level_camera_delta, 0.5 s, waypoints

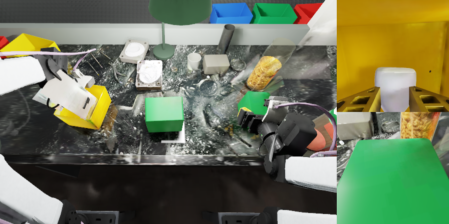R 311 487 283, 9 39 91, 100 0 -9, 80. L -311 512 318, 5 98 17, 98 -2 -18, 26. Camera 553, 0 87 50, 100 0 0

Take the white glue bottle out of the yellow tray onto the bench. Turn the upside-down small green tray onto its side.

R494488500488510503482 L516393501513500503489
